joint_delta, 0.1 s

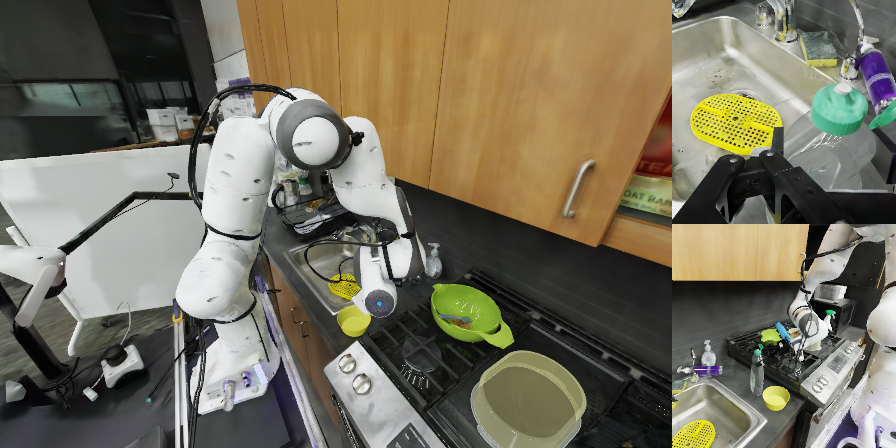R joints -27 21 17 -147 110 129 11, 477 85 142, 54 70 -47, 79 -61 -2, 65. Camera 3 -529 763, 40 79 -46, 88 -47 -5

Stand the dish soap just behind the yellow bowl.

R500508493506497496484460
